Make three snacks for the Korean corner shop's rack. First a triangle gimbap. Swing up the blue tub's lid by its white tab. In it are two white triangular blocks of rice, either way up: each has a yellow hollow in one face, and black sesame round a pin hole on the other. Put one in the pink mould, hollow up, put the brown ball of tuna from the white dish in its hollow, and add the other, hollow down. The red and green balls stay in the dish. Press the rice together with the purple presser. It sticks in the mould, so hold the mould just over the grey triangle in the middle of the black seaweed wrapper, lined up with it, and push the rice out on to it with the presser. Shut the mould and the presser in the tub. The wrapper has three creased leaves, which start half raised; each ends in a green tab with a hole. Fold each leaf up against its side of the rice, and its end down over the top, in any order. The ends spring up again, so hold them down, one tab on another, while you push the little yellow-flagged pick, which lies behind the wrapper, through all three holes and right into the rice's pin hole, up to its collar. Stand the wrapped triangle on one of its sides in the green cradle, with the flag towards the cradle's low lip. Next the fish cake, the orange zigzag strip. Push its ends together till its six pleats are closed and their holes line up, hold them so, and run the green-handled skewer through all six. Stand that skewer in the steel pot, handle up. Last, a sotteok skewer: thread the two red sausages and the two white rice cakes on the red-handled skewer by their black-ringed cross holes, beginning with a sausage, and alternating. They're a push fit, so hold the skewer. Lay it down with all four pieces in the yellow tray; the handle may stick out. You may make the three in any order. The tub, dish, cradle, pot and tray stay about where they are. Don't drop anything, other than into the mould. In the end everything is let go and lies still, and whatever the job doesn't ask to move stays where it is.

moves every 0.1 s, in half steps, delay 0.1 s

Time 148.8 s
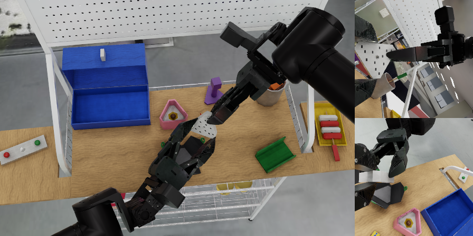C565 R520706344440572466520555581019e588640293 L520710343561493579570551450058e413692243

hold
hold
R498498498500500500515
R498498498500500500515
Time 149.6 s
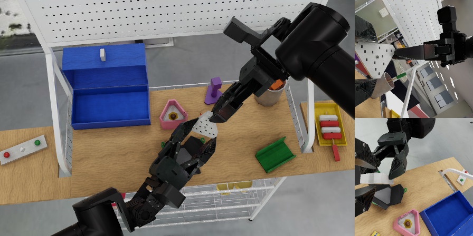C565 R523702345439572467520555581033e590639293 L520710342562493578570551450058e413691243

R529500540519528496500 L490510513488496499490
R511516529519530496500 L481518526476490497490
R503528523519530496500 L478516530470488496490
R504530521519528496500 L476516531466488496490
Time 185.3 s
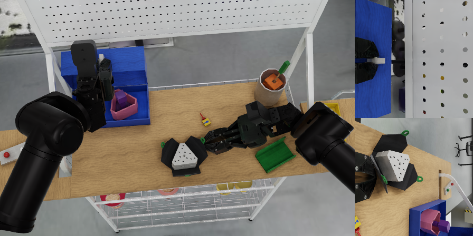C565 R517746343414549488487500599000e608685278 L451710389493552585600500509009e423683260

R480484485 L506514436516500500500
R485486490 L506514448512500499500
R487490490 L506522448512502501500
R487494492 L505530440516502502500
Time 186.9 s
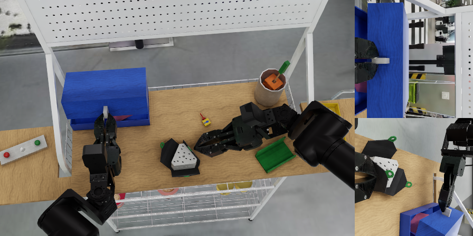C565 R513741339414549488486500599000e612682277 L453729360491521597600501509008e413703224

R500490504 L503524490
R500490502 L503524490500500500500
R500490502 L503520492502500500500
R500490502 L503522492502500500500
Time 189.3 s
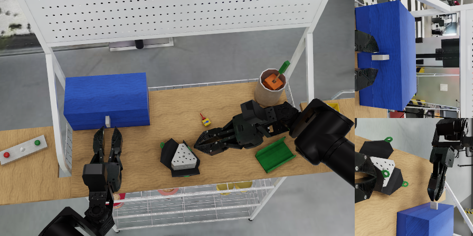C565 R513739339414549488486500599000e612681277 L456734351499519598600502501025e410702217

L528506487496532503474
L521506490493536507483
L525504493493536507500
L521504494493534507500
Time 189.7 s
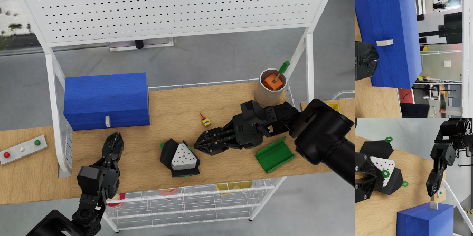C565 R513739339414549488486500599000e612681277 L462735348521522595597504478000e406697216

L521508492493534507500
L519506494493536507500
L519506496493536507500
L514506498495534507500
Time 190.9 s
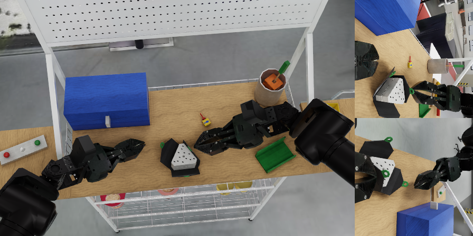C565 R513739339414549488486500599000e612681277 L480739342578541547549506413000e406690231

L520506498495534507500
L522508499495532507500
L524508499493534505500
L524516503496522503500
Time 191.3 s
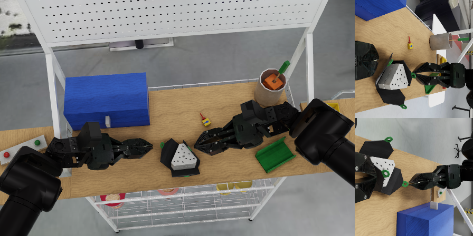C565 R513739339414549488486500599000e612681277 L485740340586546522524503403000e412691242

L517520510500508502500
L514522502500506502500
L512516501
L510512503500502502500
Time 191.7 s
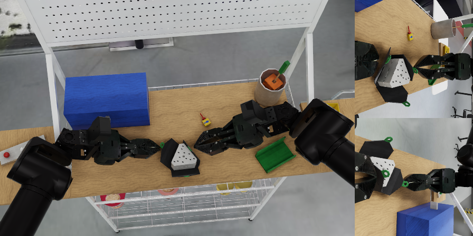C565 R513739339414549488486500599000e612681277 L490744340587547514515502401000e418692249

L510512503498502502500
L510510503498504500500
L508510503
L506510503500502502500
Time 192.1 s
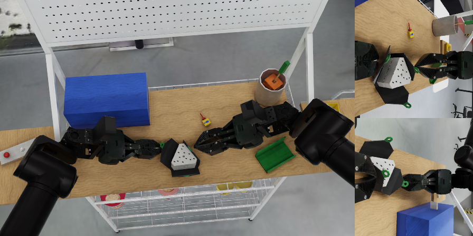C565 R513739339414549488486500599000e612681277 L492747340587548512513501401000e421693251

L504506502
hold
hold
hold
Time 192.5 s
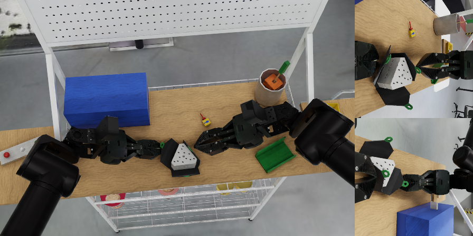C565 R513739339414549488486500599000e612681277 L493748340587548511512501401000e422693251

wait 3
L507490495
L516482488
L522480486
L524486487
L520492488
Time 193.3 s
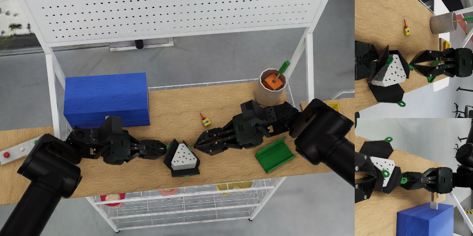C565 R513739339414549488486500599000e612681277 L496744339587549511512501401000e420692250

L515498490
L509500493
L502500496
L494492499
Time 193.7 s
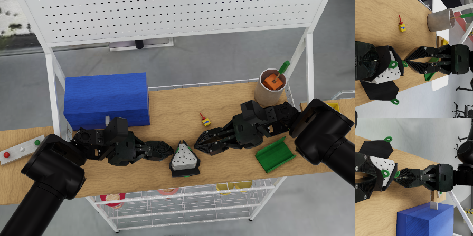C565 R513739339414549488486500599000e612681277 L499743338587549511512501401000e419692250

L490482501
L496476502
L504472500
L513484495
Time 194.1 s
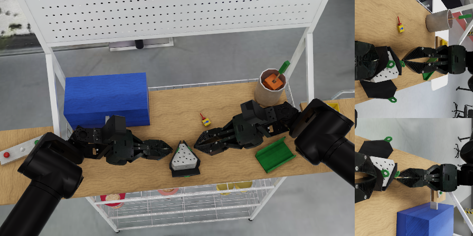C565 R513739339414549488486500599000e612681277 L498740337587549511512500401000e418691249

L515492496
L513504493
L511512491
R494500497 L509518491
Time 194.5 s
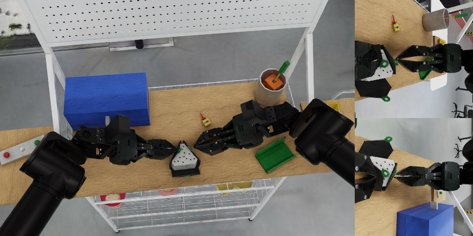C565 R513739339414549488486500599000e612681277 L500739337587549511512501401000e418691249

R489500493 L509518493
R485502488500498502500 L504512497
R485504488 L500508498
R485508488 L498508498
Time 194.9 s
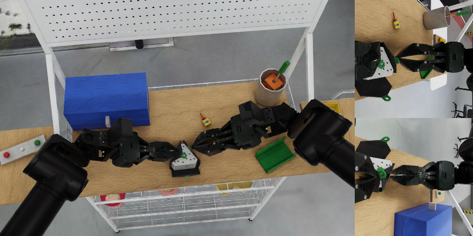C565 R512738339413549488486499599000e612682277 L502741336587548511512501401000e418692249

R487510488 L500508498
R490514487 L500508498
R491514489 L498508498
R493510491 L498508498
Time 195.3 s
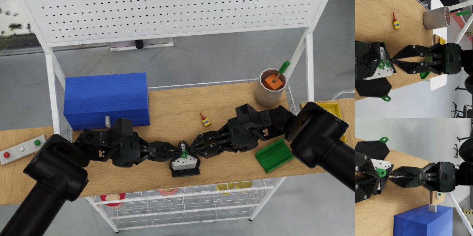C565 R510740337413548488486500599000e612682277 L502741336587548511512501401000e418692249

R495506493 L498508498
R498506496 L498508498
R498504496 L498508498
R498504496 L498508498
R498506496 L498508498
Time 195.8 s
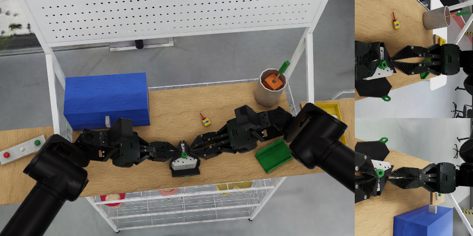C565 R509740337413548488486499599000e612683277 L502741336587548511512501401000e418692249

R498504496 L498508498
R498502498 L498508498
L498508498
L498508498
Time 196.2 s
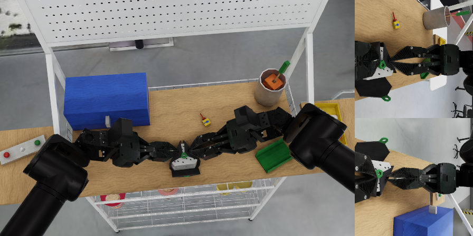C565 R509740337413548488486500599000e612683277 L502741336587548511512501401000e417692248

L498508498
L498508498
L475494491498496500500
L450478484
L463480473502480502500
L498484464506468503500
L521494440504470502500
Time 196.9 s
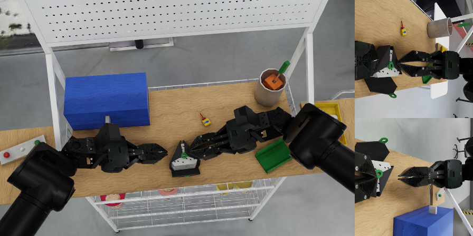C565 R509740337413548488486500599000e612683277 L495739333584549522524502403000e410690241

L521490444506468503500
L520492448506466503500
L522492448504468502500
L522494454502468500500
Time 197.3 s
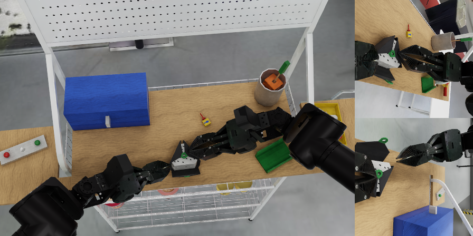C565 R509740337413548488486500599000e612683277 L497739324574551545549506413000e402688227

L521496462502466498500
L520500468500466496500
L519500472498468496500
L520500480499466494500e527546473
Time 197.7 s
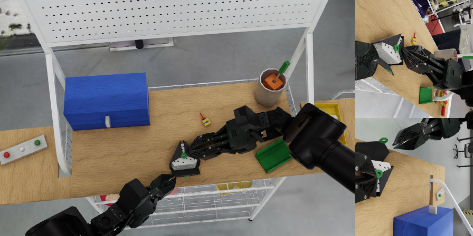C565 R509740337413548488486500599000e612683277 L500740318559550563570507429000e402691219

L522500485499466492500e535554474
L522506486497466492500
L519508490497466492500
L518514498497478494500
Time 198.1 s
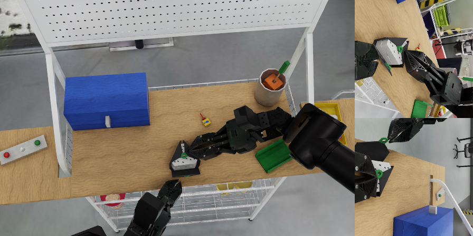C565 R509740337413548488486500599000e612683277 L503741316542548577587504450000e409700215

L518520504497490496500
L507518513500494500500
L507516511500496500500
L505512511500496498500
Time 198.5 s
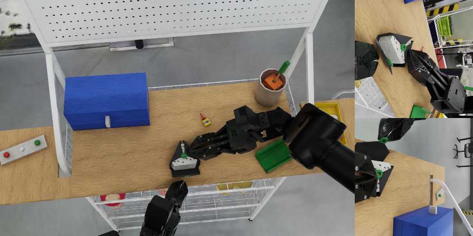C565 R509740337413548488486500599000e612683277 L506745317537548579590501457000e415706215

L505508511
L505510509500496498500
L505510507
L503508504498496500500
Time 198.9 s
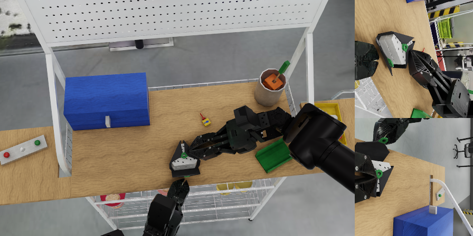C565 R509740337413548488486500599000e612683277 L507747319535548580591500460000e417708215

L502504504
L502498502
L500496502
L500496502
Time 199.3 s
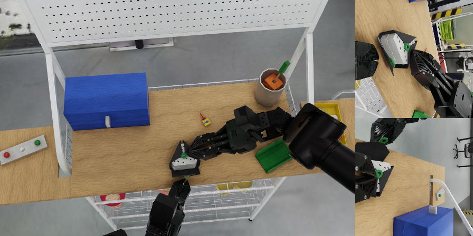C565 R509740337413548488486500599000e612683277 L507748319534549580592500461000e418709215

L500496502
L500496502
L500496502
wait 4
L499488510
L496478520502500498500
L496474530
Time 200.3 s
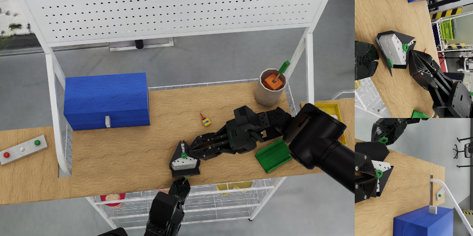C565 R509740337413548488486500599000e612683277 L507747320534549580592500461000e418709216

L499482528
L497488526
L497494524
L499500512
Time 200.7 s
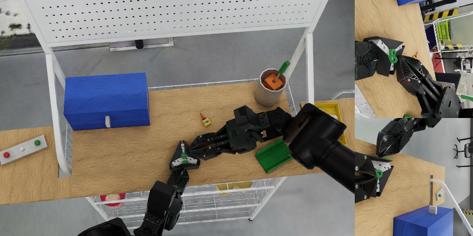C565 R509740337413548488486500599000e612683277 L506743325534548581592500461000e419709219

L500500504
L500488498
L501476492
L500472500
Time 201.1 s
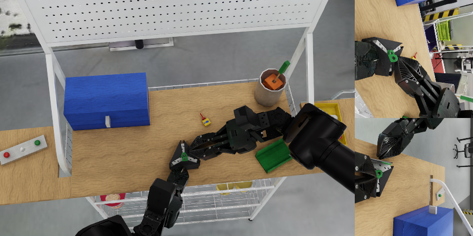C565 R509740337413548488486500599000e612683277 L506742326534548581592500461000e419709220

L499478512
L496490518
L498500516
L498508516
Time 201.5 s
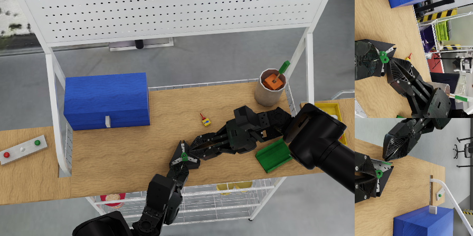C565 R509740336413548488486500599000e612683277 L506738327535548581592500461000e419708222

L499510512
L500512504
L502516500
L502512498
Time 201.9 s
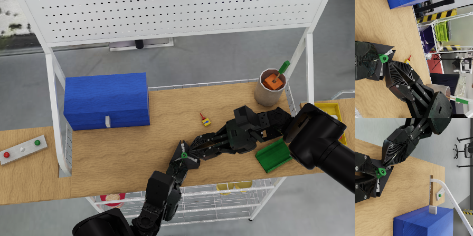C565 R509740336413548488486500599000e612683277 L505740330534547581592500461000e419708223

L502508496
L502506496
L502506496
L502506496
L500506496
L500506496
L500506498
L500506498
R522486505500502500500 L500506498
R543470509500506498500 L500506498
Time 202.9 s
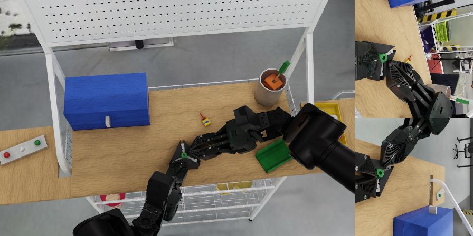C565 R510740336413548487486500599000e612682276 L506740330534547581592500461000e420708222

R541474525499522494532 L500506498
R518480532499532494532 L500506498
R506490521497532494526 L500506498
R507494523497534492510 L500504498
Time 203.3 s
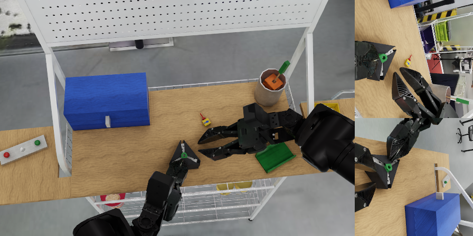C565 R516739340415553500503503600025e619679273 L506740330534547581592500461000e420708222

R507494523497534492500 L500506498
R508492521497534492500 L500506498
R509494523497536492500 L500506498
R507494523497534492500 L500506498
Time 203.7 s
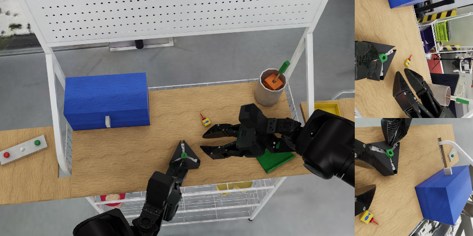C565 R518741344423560520529506596030e623678271 L506740330534547581592500461000e420708222

R509494523497534492500 L500506498
R507492523499534492500e495516495 L500504498
R503492523497534494500e486522498 L500506498
R503494523497534494500 L500506498
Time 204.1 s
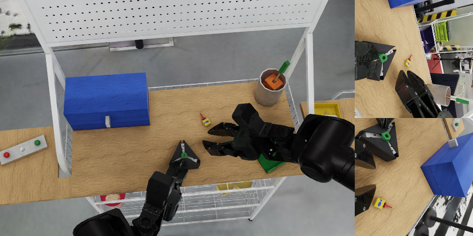C565 R521742349435567536553505585030e622679271 L506740330534547581592500461000e420708222

R509494527497536492500 L500506498
R507494525497534494500 L500506498
R507494525497532494500 L500506498
R509496523497528494500 L500506498
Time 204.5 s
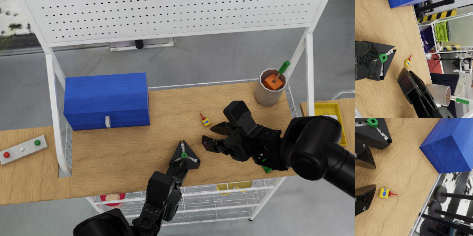C565 R523744352450572548572504569030e618683272 L506740330534547581592500461000e420708222

R506494521498524496500 L500506498
R508496521498522496500 L500506498
R508498519498522496500 L500506498
R510496519498524496500 L500506498
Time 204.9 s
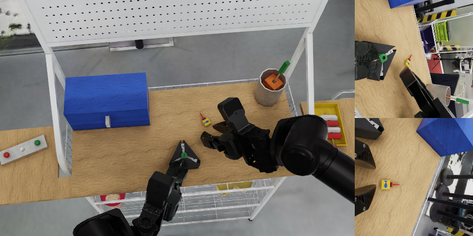C565 R524745355463576554583501556030e613686274 L506740330534547581592500461000e420708222

R506496515498516498500 L500506498
R503492512500508500500 L500504498
R505490511 L500506498
R503488508 L500506498
